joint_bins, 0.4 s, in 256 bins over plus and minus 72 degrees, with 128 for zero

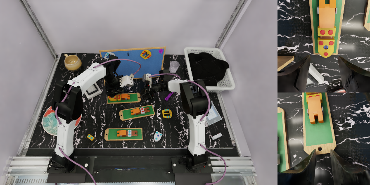R joints 14 129 78 -9 -65 -52, 409 -58 26, 0 93 -37, 100 -3 -7, 25. L joints -25 125 107 -64 13 60, 394 112 77, 3 -26 -97, -100 -8 -1, 53. Camera -124 -21 889, 54 -2 -84, 0 -100 2

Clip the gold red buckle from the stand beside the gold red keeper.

132 116 127 140 170 187 234 128 128 128 128 128 128 162
